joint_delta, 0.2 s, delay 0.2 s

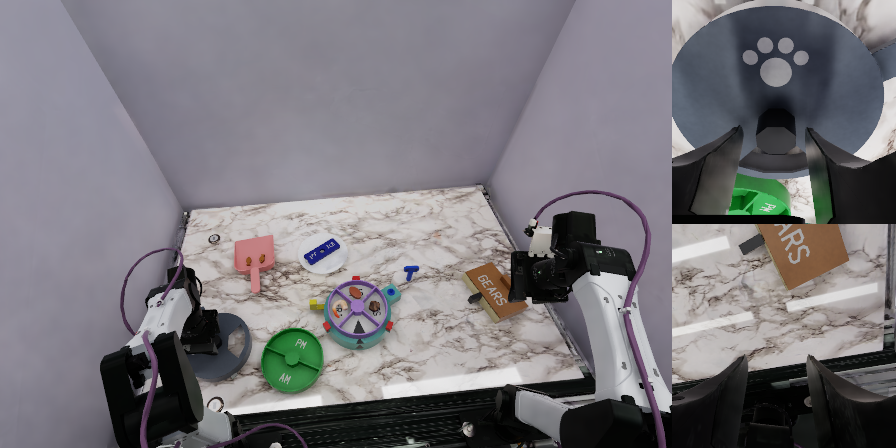R joints -20 66 70 -68 -4 -9, 219 -371 208, 42 -8 -91, -17 -98 1, 48. L joints 16 89 55 -53 -11 -76, 246 381 55, -1 21 -98, 100 4 0, 51. Camera -100 73 882, 65 -4 -76, -9 -100 -2

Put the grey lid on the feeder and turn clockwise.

R500500500500500500501 L500502500503500498496
